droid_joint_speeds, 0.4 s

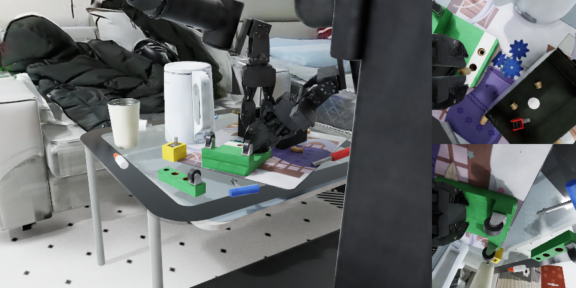R joints -1 -42 76 -115 82 35 30, 245 -16 46, 56 42 -71, 45 57 69, 0. L joints -61 13 -96 -88 134 38 70, 273 -57 80, 0 -2 -100, -52 -86 2, 14. Camera -527 573 387, 80 -50 -33, -53 -85 0

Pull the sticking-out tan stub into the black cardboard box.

[-0.29, 0.00, 0.03, -0.63, 0.13, -0.26, 1.23, 0.60, -0.03, 0.14, 0.25, -0.42, -0.05, -0.06, -0.24, 1.00]
